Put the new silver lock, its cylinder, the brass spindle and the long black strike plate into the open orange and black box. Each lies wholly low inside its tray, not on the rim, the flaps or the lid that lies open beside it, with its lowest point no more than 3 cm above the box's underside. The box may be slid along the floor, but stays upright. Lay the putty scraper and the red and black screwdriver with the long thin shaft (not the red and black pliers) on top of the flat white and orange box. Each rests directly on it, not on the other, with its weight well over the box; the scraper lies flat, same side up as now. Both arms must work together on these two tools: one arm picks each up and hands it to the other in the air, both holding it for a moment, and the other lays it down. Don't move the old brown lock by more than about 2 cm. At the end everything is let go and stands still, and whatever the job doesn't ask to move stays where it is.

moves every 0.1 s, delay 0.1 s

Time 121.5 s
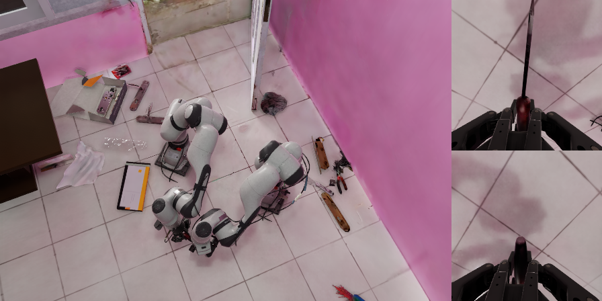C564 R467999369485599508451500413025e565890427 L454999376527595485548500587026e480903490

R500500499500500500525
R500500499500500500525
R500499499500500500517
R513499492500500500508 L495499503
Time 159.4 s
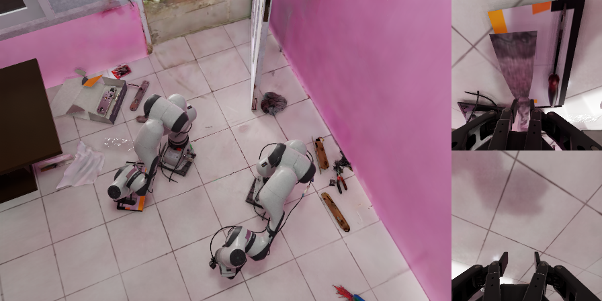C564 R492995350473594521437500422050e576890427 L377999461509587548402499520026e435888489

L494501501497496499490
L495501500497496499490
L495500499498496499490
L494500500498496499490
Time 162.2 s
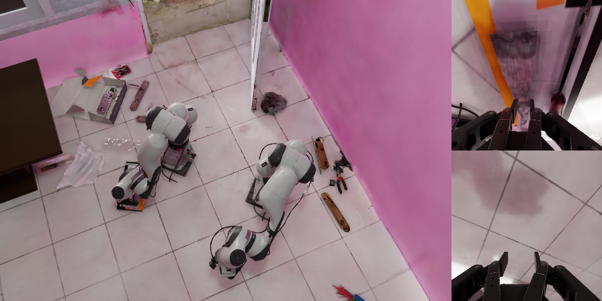C564 R492995350473594522437500422050e576890426 L376999463506588547401500514026e437895478

L499508495
L499507494
L500507494
L500507494
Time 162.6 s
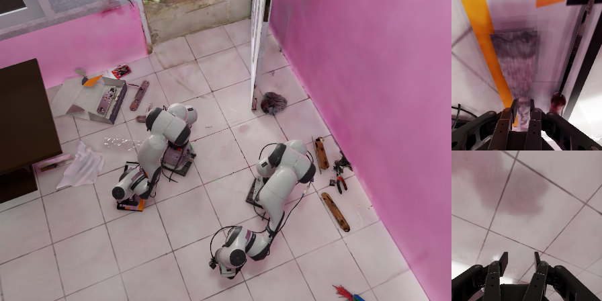C564 R492995350473594522437500422050e576890426 L376999463506588547401500514026e437896476

L499506496
L498504498
L499502499
hold
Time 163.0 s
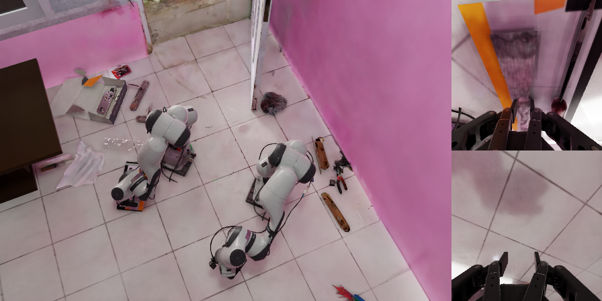C564 R492995350473594522437500422050e576890426 L375999462507588546401500515026e437897475

hold
L502498500
L502498500
L502498500
L502498501
L502498501
L502498501
L502498501
L502498501
L502498500
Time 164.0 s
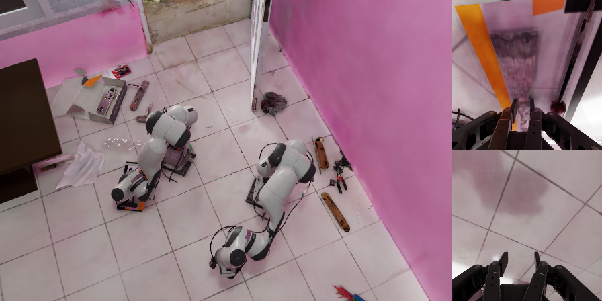C564 R492995350473594522437500422050e576890426 L375999462507588547401500515026e437898474

L501498500
hold
hold
hold
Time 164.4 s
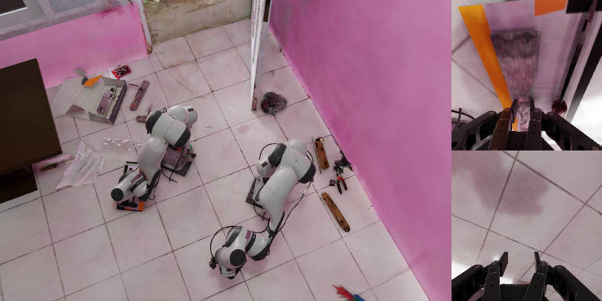C564 R492995350473594522437500422050e576890426 L376999461508588546401501515026e437898474

hold
hold
hold
L500500501500500501520
L500500501500500501520
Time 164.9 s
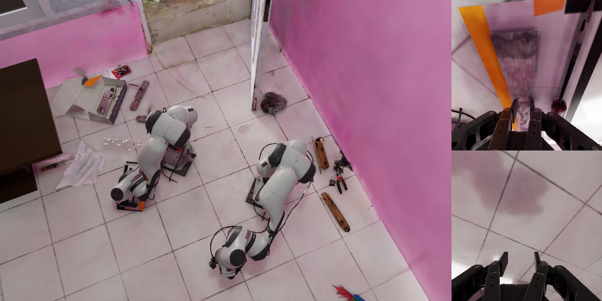C564 R492995350473594522437500422050e576890426 L375999461508588546401501516026e437897474

L500500501500500501520
L500500501500500501513
hold
hold
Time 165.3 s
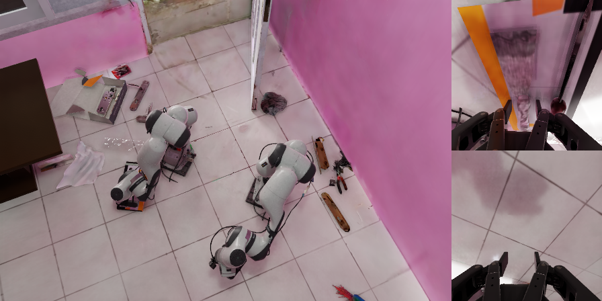C564 R492995350473594522437500422050e576890426 L375999462508588546401501516046e437897474

hold
hold
hold
hold
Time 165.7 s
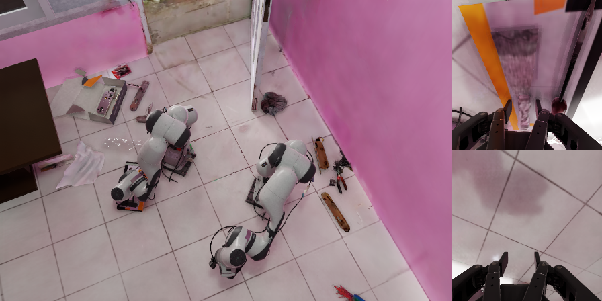C564 R492995350473594522437500422050e576890426 L376999462508588546401501516046e437897474

hold
hold
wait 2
L498490494
L498478488
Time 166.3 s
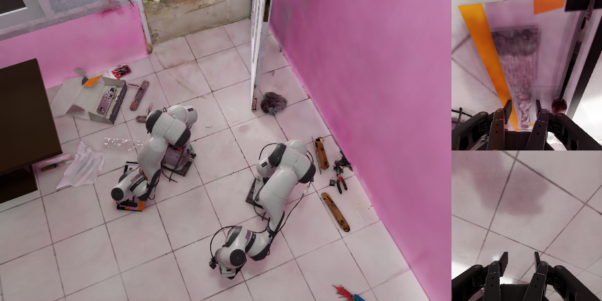C564 R492995350473594522437500422050e576890426 L376999462507588546401500516046e437897475

L498461478
L499447471
L499437466
L499432464501501497500
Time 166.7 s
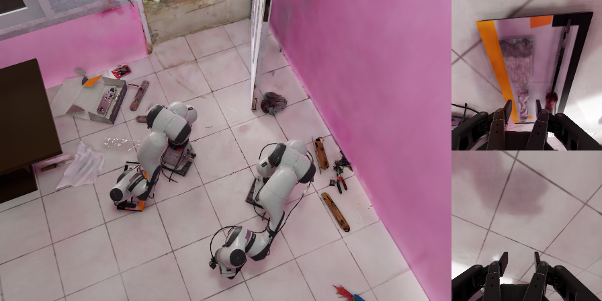C564 R492995350473594522437500422050e576890426 L374999458505589546401498515046e438894479

L499449474501501497500
L500468485
L501484495
L501493500503500499500
